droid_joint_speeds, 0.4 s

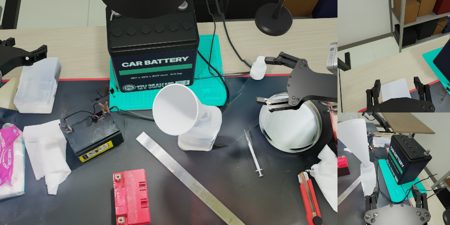R joints 6 43 3 -103 18 14 71, 427 -168 233, 34 86 -38, 94 -28 22, 72. L joints -15 36 0 -94 -26 52 -20, 574 335 142, 79 -22 -57, -27 -96 1, 72. Camera 121 22 823, 38 -1 -92, -2 -100 0

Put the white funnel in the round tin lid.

[0.19, 0.17, -0.31, 0.04, 0.31, -0.30, 0.11, 0.00, 0.00, 0.00, 0.00, 0.00, 0.00, 0.00, 0.00, 0.00]
